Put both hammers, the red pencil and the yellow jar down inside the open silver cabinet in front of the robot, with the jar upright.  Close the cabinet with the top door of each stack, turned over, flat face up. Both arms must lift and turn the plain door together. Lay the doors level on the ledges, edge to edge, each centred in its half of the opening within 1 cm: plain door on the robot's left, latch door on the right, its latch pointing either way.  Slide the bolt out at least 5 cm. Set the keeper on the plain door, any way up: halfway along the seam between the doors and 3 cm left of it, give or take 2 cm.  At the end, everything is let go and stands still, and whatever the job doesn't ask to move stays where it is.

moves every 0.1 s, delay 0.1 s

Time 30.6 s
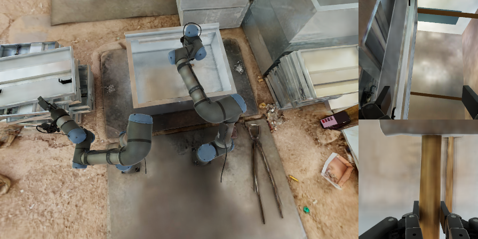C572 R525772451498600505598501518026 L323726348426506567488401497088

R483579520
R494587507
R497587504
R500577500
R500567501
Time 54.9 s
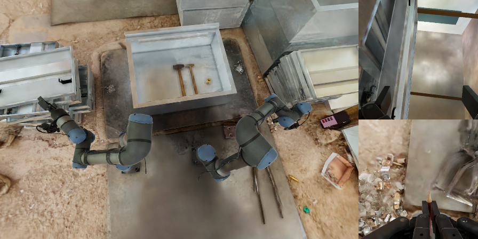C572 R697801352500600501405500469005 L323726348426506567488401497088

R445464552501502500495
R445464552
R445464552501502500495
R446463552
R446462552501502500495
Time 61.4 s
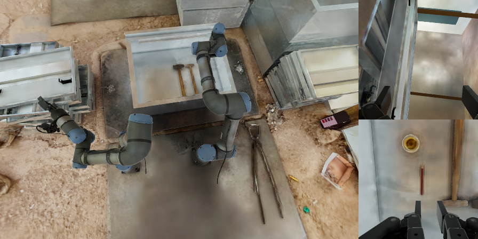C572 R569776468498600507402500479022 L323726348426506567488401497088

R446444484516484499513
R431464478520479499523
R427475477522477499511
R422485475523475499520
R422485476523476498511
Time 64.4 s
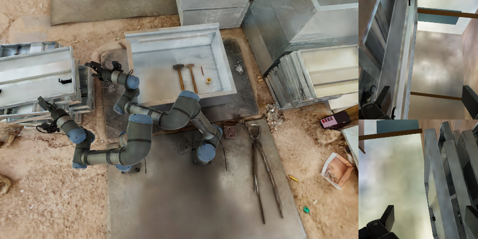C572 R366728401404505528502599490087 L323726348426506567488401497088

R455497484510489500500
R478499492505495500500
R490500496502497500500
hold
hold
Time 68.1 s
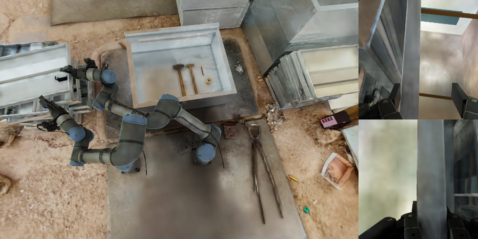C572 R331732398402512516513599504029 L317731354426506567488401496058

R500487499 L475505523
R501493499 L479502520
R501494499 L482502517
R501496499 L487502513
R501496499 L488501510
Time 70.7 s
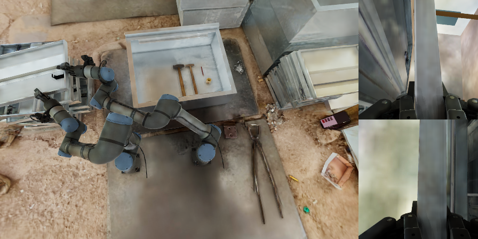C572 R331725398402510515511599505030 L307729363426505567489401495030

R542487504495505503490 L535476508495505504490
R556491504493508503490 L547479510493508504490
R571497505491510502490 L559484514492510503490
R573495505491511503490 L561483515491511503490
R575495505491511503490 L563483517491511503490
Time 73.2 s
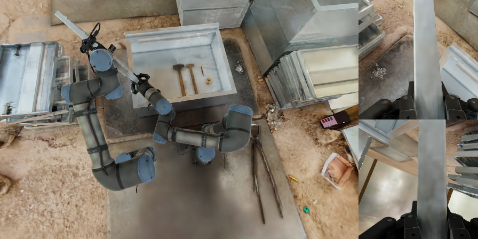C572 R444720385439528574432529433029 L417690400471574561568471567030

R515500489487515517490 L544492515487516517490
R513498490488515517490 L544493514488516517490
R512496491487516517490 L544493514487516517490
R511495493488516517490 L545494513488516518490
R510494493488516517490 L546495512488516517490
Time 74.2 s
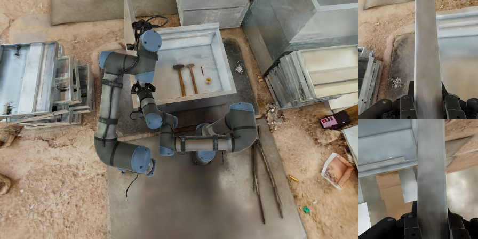C572 R455718379470531590406475477029 L455689410466577555594526522029

R509508503499520503490 L534507498500519503490
R506507504500514502490 L524504498500514502490
R505505503500511502490 L519502498500511501490
R502503502501505501490 L509500499501506500490
R501501501 L504499499501503500490
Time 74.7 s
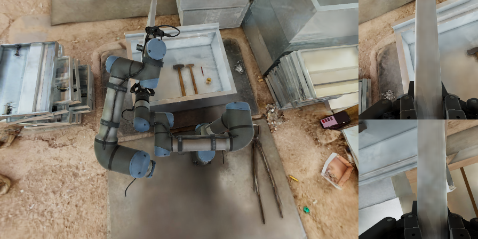C572 R458720380492531595404470501029 L468693410478576561595530498029

L500497499
L500496499
L500497499
L500497499
L500497499
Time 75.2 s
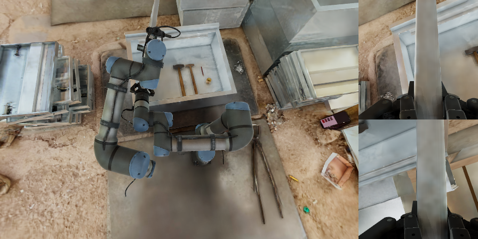C572 R458720380492531595405470502029 L468693410479576561595530497029

L500497499
R503509501500500501490 L503506499501499501490
R505518501501499503490 L506514499501499503490
R507526502501499504490 L509522499502498504490
R507526502502499504490 L509523498502499505490
R512522503501496503490 L510519501502496504490
R517518504501493503490 L512514504501493503490
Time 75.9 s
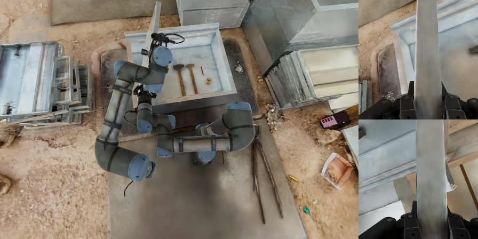C572 R460729380489529595406465500029 L471701410473574562594535499029

R524511507501489502490 L514508508501489502490
R527509508500488502490 L514507510501487502490
R528507509500488501490 L515504511501487502490
R526507509500489501490 L513505511500488501490
R520507508500492501490 L512506509500492502490
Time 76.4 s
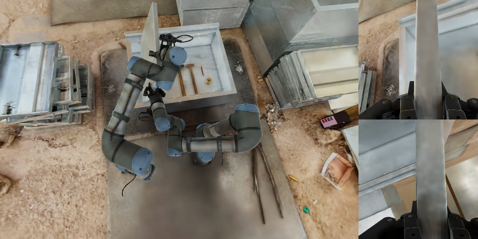C572 R470733383472528592409461484030 L477706414460572557591538515029

R515509506500495502490 L511507506500495502490
R510510504499498503490 L511508504500498504490
R509511503500499504490 L511510503499499504490
R509510503499500505490 L513510503499500505490
R510509503499500506490 L515510503499500506490
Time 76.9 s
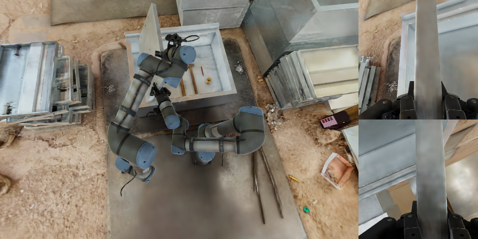C572 R477737385465526590413457478030 L483710417453570553588543520029

R515510504498500510490 L523514505499499510490
R519512504497499513490 L530518506498499514490
R523516505497499516490 L537524508497499517490
R524517505496499518490 L539528509496499518490
R525520506497500519490 L539532509496499519490
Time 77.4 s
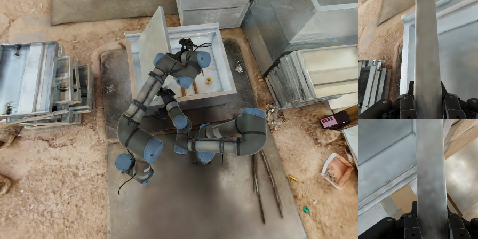C572 R485743387458522588424439479030 L496718420439561551576561519029

R524522506496499519490 L537534509496499519490
R521522506497499517490 L532535508497499518490
R519522505497499516490 L529534508497499517490
R514517504497500512490 L521527505498499513490
R511514503498500510490 L517521504498500510490
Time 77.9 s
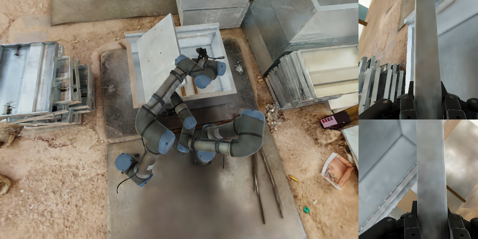C572 R494751389452514587443419482029 L510733424423544547556581517029

R505507502499500505490 L508511502499500504490
R504504501 L504506501
hold
hold
hold
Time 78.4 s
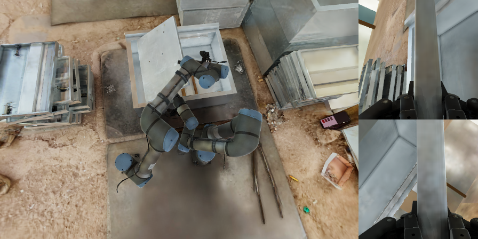C572 R495753389451513586447417483029 L512735424422541547553583516029

hold
R500501500499500499527
R500501500500500499527
R500501500500500500527
R500501501500500500520
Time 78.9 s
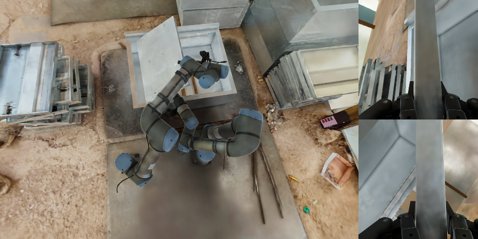C572 R495753389451513586447417483042 L512736424422542546554583516029

R500502500499500500509
R499501500
hold
hold
hold
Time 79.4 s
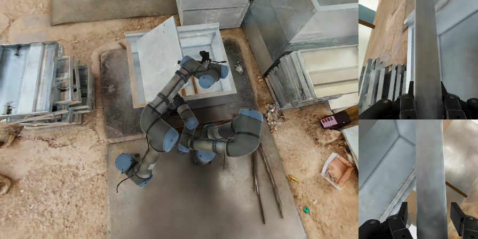C572 R495753390452514586447417484056 L512736424422542546554583516029

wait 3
R503502485
R505502470
R510499460499498502500
R512494462498496505500
R516485476495491511509
R517477487492487516509
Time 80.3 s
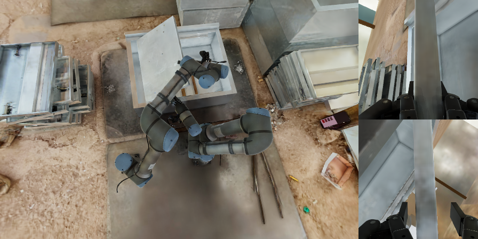C572 R499751375447513583453414483057 L512735424422542546554583516029

R519473498491486518516
R518473497491486517507
R520477499492488516512
R521479499491489516506
R529484502490492519511
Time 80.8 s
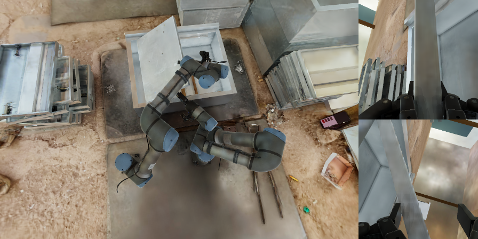C572 R508740374428507569480403489077 L512735424422542546554583516029

R537487505488494522506
R556501512486501526510
R568510517484507528500
R579526522482515527500 L505511501499499504490
R581533524482518525500 L510521503498499508490
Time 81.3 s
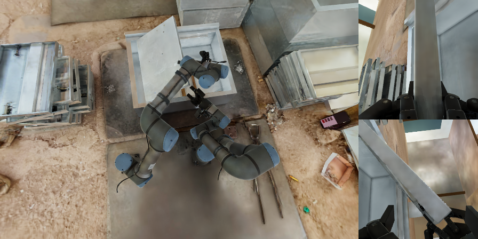C572 R529740379428494569516402508087 L512736424422541546553583516029

R583539525482521523500 L515535505498499508490
R584538524482521523500 L515541506499499505490
R586531520483520524500 L515545505
R588524517485519525500 L515545505
R591512511489516527500 L513544504499500500469
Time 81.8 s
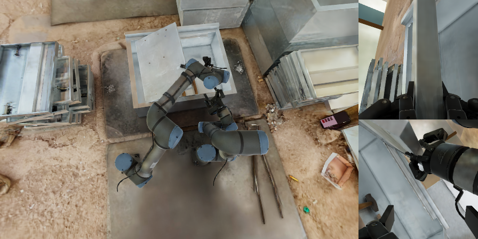C572 R571756391459495591559422523088 L518751426418535545546588515033

R592505506490515528500 L511543504499500500467
R593492499493512529500 L507540503499500500465
R590485494495510529500 L505537502500500499464
R588475489499507528500 L499532501500500499463
R586470485501505528500 L496527500500500500461
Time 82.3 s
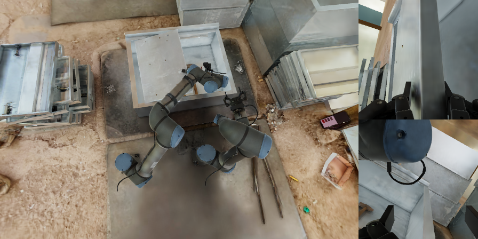C572 R611752391479491597590459516088 L521768428418536545546588515040

R583462482503504527500 L490517499500499500460
R581458479504503527500 L487511498500499500460
R578455477506503526500 L485508498500499499460
R578454477506503526500 L486507497
R577456477507503527500 L491505499
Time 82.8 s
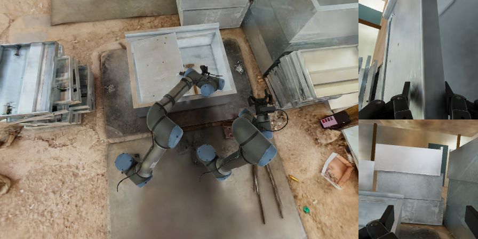C572 R648733382490478597600498509088 L516773427418535544546588515042

R578456477506503527500 L496503499
R581461478506503529500
R584464479505503529500
R587474480505502532500
R589479481505502533500
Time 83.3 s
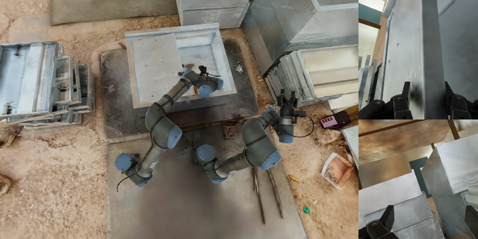C572 R681717374505470595593537507088 L515773427418536544546588515042

R591490484504501536500
R592497486503501536500
R591510489502500538500
R591517491501500538500
R590526494501499539500
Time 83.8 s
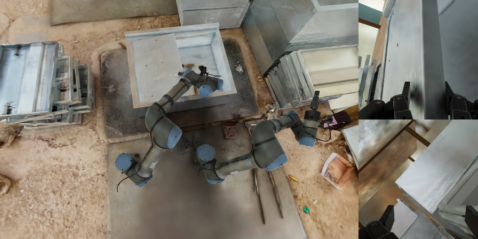C572 R721714368523473594559581509088 L515773427418536544546588515042

R589529495500498539500
R583531496500498537500
R578530496500498535500
R560524497500499527500
R545519497500499520500
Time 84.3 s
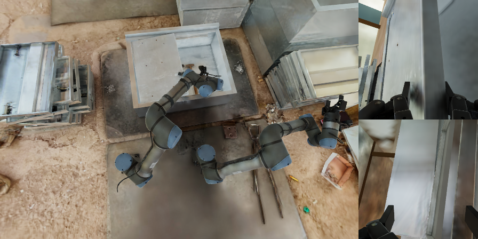C572 R759726367532490594505599509088 L515773427418536544546588515042

R522510498500500510500
R510505498500500504500
hold
hold
hold
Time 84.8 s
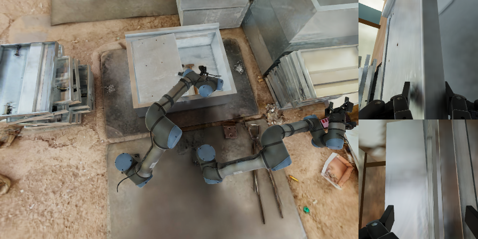C572 R767730366532494594492599509088 L515773427418536544546588515042

L500505499500501500490
L500509499500502500490
L500511499
L501510500
L501509500
L501510500
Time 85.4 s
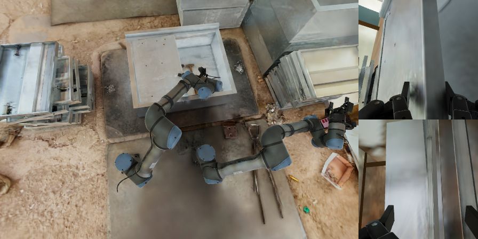C572 R767730366532494594492599509088 L515778426419536546547587514043

L501509500
L501509500
L499506500
L497504500
L495502499
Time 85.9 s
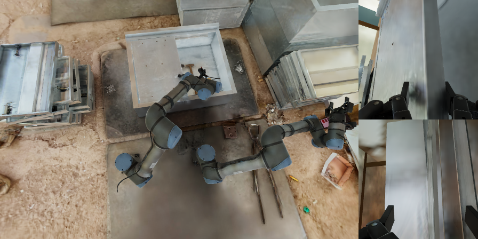C572 R767730366532494594492599509088 L515780427419536546547587515044

L494502499
L494502499
L494502499
L495502499
L497502499
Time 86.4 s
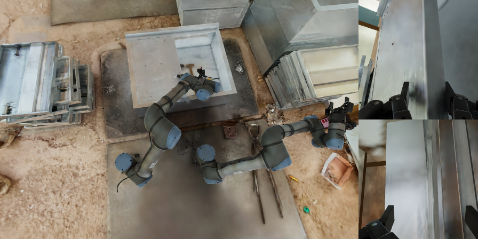C572 R767730366532494594492599509088 L513780426419536546547587515044

L498502500
L498502500
L499502500
L499502500
L499502500
L499502500
L499502500499500501528
L499502500499500501528
L499502500499500501528
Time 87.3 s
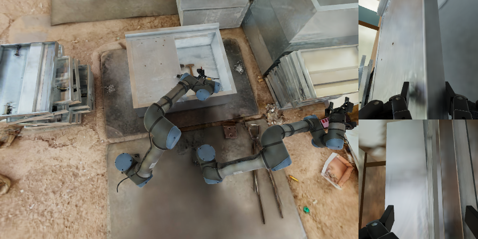C572 R767730366532494594492599509088 L513780426419536546547587514045

L499502501500500500526
L499501500500500500513
hold
L500499500
hold
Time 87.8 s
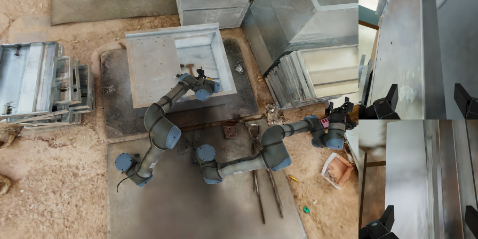C572 R767730366532494594492599509088 L512781426419536546546587514072

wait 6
L510495495
L519491489
L525483482
L522478480
L509459477
L498445475
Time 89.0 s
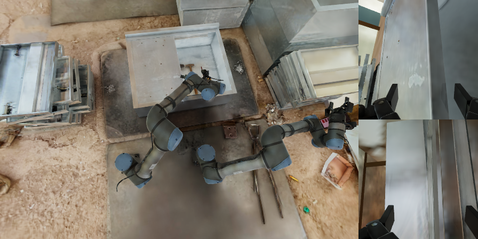C572 R767730366532494594492599509088 L520774420419536546546588514072

L482433472500499499500
L476431471500497498500
L456445474501491494500
L442458477501486492500
L427478483501482489507
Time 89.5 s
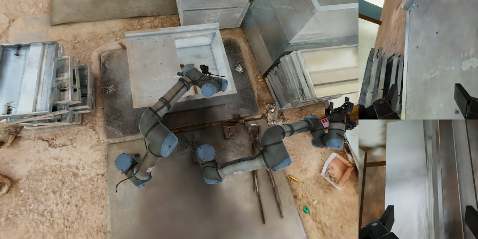C572 R767730366532494594492599509088 L509748409417539541548586517072

L424488486500481488507
L421497488501480487509
L422497488501479488500
L422498486501479488506
L422498485502478487500
